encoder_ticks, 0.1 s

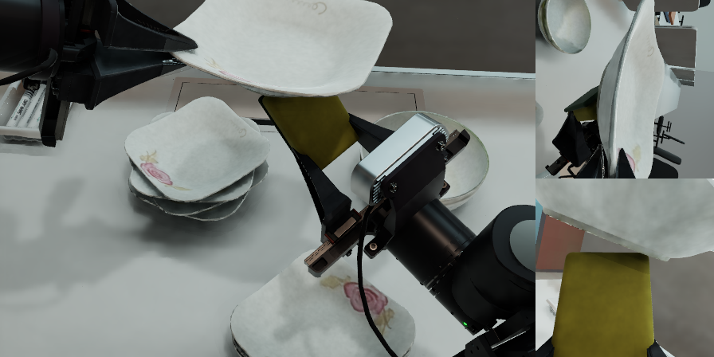R joints 31 89 32 72 -16 -13, 352 -48 250, 67 70 23, 65 -71 27, 47. L joints -22 80 87 -37 37 -70, 336 68 347, 42 -81 -40, 21 -35 92, 9. Camera -25 -28 609, 67 5 -74, 8 -100 0
2397,3063,2413,2870,1867,1899,47,1802,2956,3036,1632,2464,1250,9

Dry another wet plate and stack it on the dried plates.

2486,3131,2442,2960,2029,1876,2,1802,2956,3036,1632,2464,1250,0
